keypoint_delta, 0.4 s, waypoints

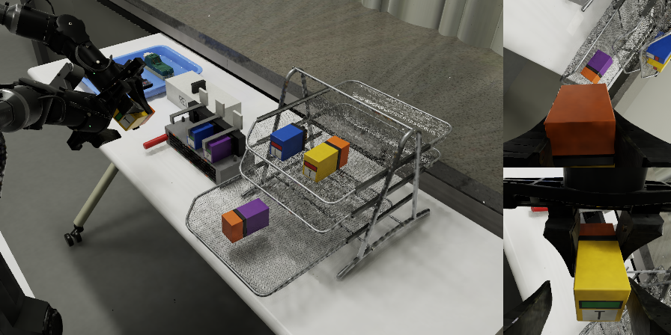R -235 493 792, 42 55 72, 68 -72 15, 60. L -214 507 828, 66 59 -47, 69 -72 8, 36. Camera 704, 0 61 79, 100 -1 0

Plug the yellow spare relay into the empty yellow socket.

R503494507508493505498495503 L500500500489511499511489501
